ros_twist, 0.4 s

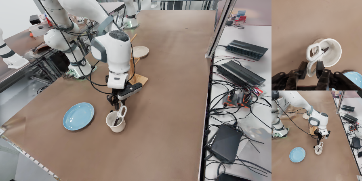R 556 -267 123, -12 -21 -97, -39 -89 24, 20. Camera 840 -533 644, -35 56 -75, 90 41 -12

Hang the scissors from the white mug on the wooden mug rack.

twist: {linear: {x: -0.018, y: -0.041, z: 0.034}, angular: {x: 0.00, y: 0.00, z: 0.00}}
gripper: {position: 0.000}
